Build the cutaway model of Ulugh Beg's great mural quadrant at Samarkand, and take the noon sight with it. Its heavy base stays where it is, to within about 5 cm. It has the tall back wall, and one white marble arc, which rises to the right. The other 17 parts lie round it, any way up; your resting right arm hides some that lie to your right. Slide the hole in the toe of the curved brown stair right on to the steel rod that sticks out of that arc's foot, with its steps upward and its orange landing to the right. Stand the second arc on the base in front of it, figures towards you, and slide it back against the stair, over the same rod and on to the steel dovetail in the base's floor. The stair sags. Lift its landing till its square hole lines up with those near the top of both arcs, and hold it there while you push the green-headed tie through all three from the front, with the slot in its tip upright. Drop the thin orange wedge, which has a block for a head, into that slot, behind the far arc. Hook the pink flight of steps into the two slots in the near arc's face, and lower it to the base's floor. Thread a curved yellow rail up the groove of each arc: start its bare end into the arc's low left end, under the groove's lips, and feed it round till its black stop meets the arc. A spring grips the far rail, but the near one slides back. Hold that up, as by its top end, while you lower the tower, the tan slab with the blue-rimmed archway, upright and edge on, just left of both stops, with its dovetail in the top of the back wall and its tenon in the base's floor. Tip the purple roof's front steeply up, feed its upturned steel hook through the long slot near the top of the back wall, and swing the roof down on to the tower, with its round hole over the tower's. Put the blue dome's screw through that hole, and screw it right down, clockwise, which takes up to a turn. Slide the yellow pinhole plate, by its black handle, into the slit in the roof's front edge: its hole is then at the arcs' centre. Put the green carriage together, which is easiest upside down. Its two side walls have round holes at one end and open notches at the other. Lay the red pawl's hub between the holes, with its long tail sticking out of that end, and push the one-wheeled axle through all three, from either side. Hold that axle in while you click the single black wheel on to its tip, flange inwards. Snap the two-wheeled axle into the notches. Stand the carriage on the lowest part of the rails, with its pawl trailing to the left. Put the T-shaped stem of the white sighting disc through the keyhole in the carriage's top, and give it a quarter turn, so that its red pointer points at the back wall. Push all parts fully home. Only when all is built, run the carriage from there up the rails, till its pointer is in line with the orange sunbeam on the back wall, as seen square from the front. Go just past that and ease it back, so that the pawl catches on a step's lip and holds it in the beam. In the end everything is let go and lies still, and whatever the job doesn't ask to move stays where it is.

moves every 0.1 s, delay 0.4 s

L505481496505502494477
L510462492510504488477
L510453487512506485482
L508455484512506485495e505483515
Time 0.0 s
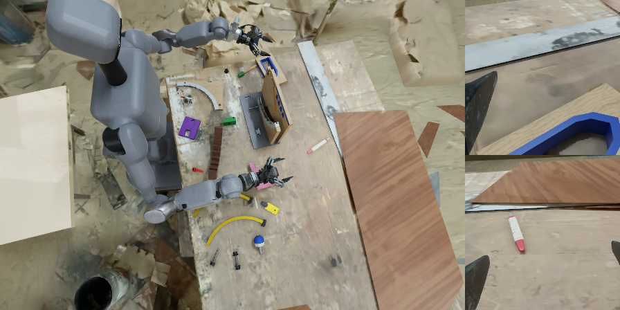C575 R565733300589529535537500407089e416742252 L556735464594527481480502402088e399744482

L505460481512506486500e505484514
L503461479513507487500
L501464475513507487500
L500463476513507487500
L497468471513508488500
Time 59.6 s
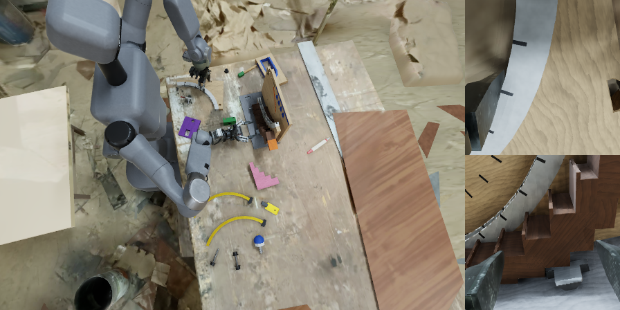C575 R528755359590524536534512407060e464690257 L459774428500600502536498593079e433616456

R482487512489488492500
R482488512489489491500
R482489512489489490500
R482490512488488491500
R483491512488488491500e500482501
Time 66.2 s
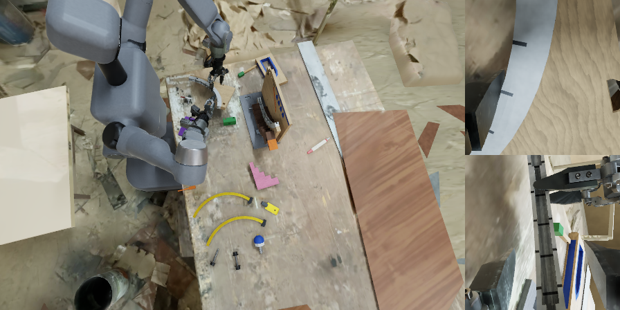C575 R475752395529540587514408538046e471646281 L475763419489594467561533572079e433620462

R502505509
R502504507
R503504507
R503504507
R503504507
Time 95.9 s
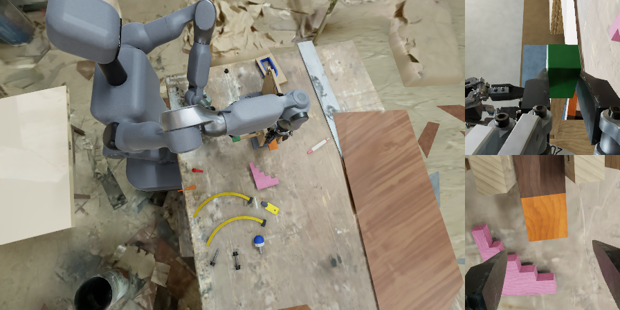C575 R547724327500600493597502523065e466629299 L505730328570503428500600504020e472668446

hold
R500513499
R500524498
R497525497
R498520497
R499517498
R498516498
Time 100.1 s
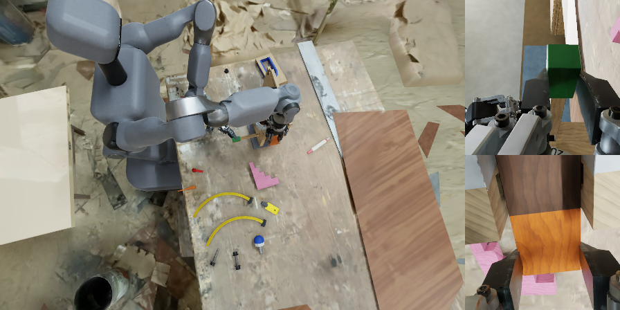C575 R547731330503598479597502523042e468630307 L506730328569503428500600504020e472667445

R500497501
R500498501
R501498501
R501498501
R501498501
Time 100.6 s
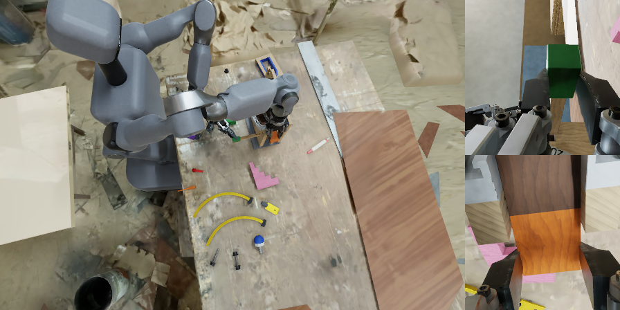C575 R546728332504597474597502523042e467629309 L506730328569503428500600504020e472667445

R501498501
R501498501
R501498501
R501498501
hold
hold
hold
L503499501
L506498502
L506498502500499499490
L503499502
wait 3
L503500501
L506500502
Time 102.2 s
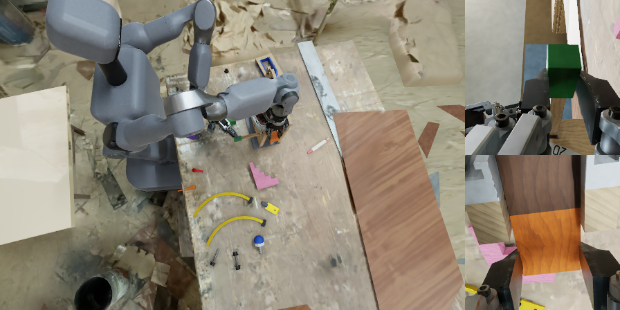C575 R546728332504597474597502523042e467629309 L507729329570502428501600504020e472666445

L506500502
L506500502
L506500502
L506500502
L506500502
L507500502
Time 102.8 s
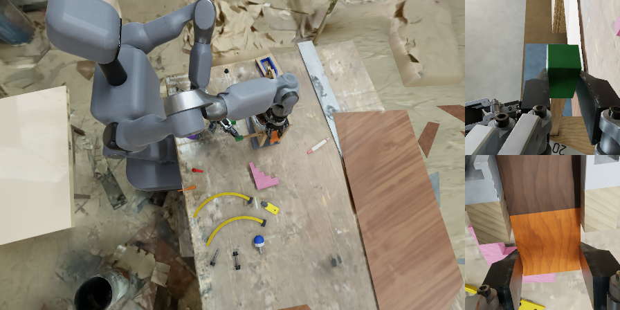C575 R546728332504597474597502523042e467629309 L509730329570502429501600503020e472666446

L506499502
L507499502
L508499502
L506499502
L506499502
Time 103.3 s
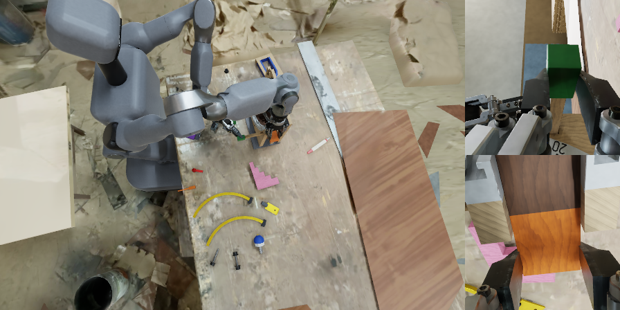C575 R546728332504597474597502523042e467629309 L512730330570502428501600503020e471665446

L507499502
L507499502
L506499502
L508499503
L507499503
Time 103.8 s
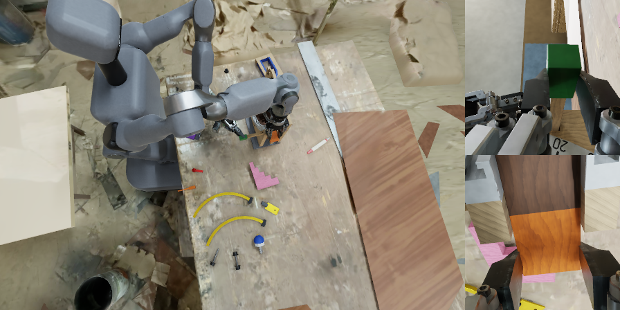C575 R546728332504597474597502523042e467629309 L514730330570502428500600503020e471664446

L507499503
L508499503
L508499502
L508499503
L508499503
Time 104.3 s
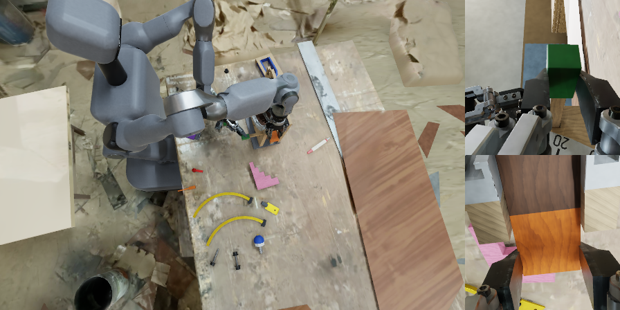C575 R546728332504597474597502523042e467629309 L517730331570502428500600503020e471663447

L507499502
L507499502
L508499503e499504506
L506499503e499504507
L507499502
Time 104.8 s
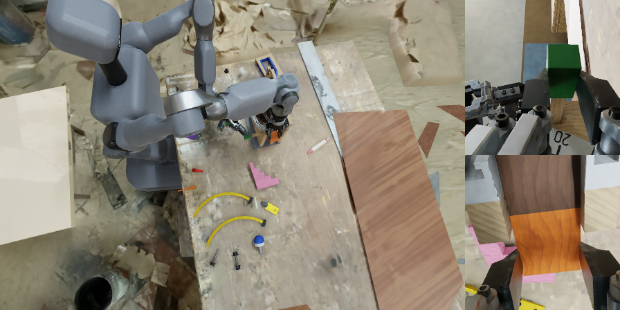C575 R546728332504597474597502523042e467629309 L520730332570502428500600503020e470663447

L509499503
L508499503
L507499502
L508499503
L507499502e499504506
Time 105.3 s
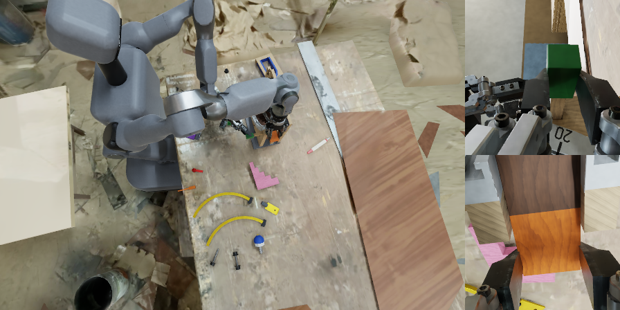C575 R546728332504597474597502523042e467628309 L522730333570502428501600504020e470663449

L507499502e499505507
L508499503
L508499503
L508499503
L508499503
